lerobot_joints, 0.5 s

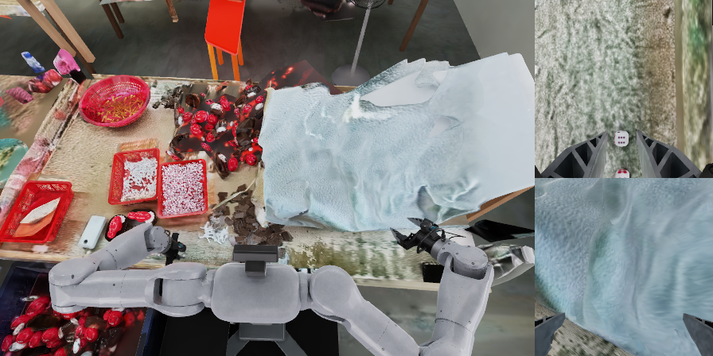R joints -5 40 -3 -97 60 10 63, 255 -508 302, 72 38 -58, 48 -88 2, 78. L joints 68 8 -20 -112 -12 2 -40, 193 356 18, -1 -26 -97, -100 2 0, 20. Camera -102 -33 1264, 49 1 -87, 3 -100 0
{"right_j1.pos": -4.5, "right_j2.pos": 40.2, "right_j3.pos": -3.2, "right_j4.pos": -97.3, "right_j5.pos": 60.4, "right_j6.pos": 9.7, "right_j7.pos": 62.8, "right_grip.pos": 100, "left_j1.pos": 68.3, "left_j2.pos": 7.6, "left_j3.pos": -20.2, "left_j4.pos": -111.9, "left_j5.pos": -11.5, "left_j6.pos": 2.0, "left_j7.pos": -39.8, "left_grip.pos": 25}

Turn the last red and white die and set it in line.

{"right_j1.pos": -4.5, "right_j2.pos": 40.2, "right_j3.pos": -3.2, "right_j4.pos": -97.3, "right_j5.pos": 60.4, "right_j6.pos": 9.7, "right_j7.pos": 62.8, "right_grip.pos": 100, "left_j1.pos": 66.2, "left_j2.pos": 18.9, "left_j3.pos": -14.2, "left_j4.pos": -120.2, "left_j5.pos": -38.3, "left_j6.pos": 18.1, "left_j7.pos": -25.0, "left_grip.pos": 26}
